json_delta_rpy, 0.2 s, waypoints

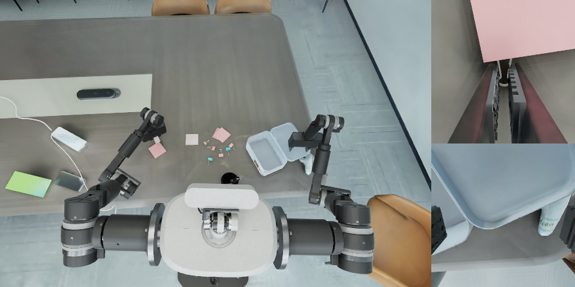R 489 -422 150, 2 0 -100, 0 -100 0, 80. L 589 355 12, 0 0 -100, -51 86 0, 7. Camera -109 20 1345, 46 -1 -89, 2 -100 2

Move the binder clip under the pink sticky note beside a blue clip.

{"right": {"position": {"x": 0.0, "y": -0.1, "z": 0.0}}, "left": {"position": {"x": 9.6, "y": 6.0, "z": 3.7}, "rotation": {"roll": -0.1, "pitch": -0.1, "yaw": 0.1}, "grip": 0.00}}
